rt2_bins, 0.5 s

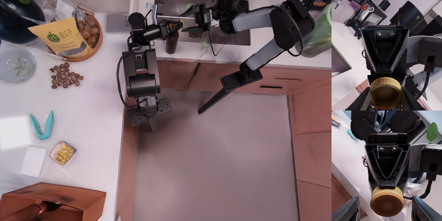R 258 -1 368, 0 100 -1, 72 1 69, 53. L 260 23 370, 0 -100 0, -70 0 72, 30. Camera -173 271 1036, 17 -11 -98, -35 -93 4

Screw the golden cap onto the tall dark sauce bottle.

0 128 128 129 128 127 128 255 127 128 127 128 129 127 255
